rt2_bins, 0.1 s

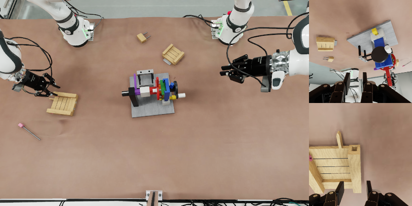R 435 -554 79, 6 47 -88, -99 13 0, 45. L 447 322 300, -26 -73 -63, 92 -39 8, 27. Camera 827 30 932, -34 -2 -94, 0 100 -2

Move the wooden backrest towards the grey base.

0 128 128 128 128 128 128 126 128 128 128 128 128 128 179
